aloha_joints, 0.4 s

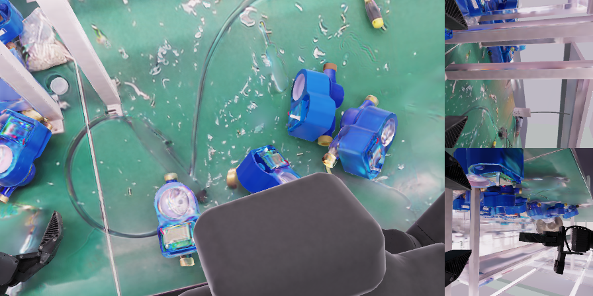R joints -53 -47 145 -129 51 53 -41, 166 28 197, 45 89 -3, 1 3 100, 80. L joints 65 80 -6 -98 46 -67 1, 295 337 237, 84 -53 -7, -54 -84 -1, 108. Camera 68 56 1176, 23 -6 -97, -24 -97 0
[1.137, 1.394, -0.110, -1.719, 0.810, -1.167, 0.021, 1.00, -0.932, -0.824, 2.535, -2.251, 0.897, 0.919, -0.723, 0.74]

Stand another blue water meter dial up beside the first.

[1.137, 1.394, -0.110, -1.719, 0.810, -1.167, 0.021, 1.00, -1.343, -0.985, 2.679, -2.297, 0.922, 0.524, -0.704, 0.74]
